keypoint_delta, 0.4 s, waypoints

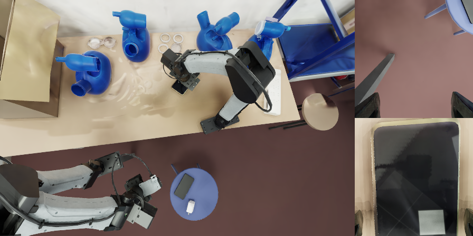R 104 706 346, 20 94 27, 79 1 -61, 97. L -95 711 -178, 15 99 8, 49 0 -87, 66. Camera 728, 9 98 19, 100 -9 0

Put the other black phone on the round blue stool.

R503506501497502499504498495 L500500500498500504502500496
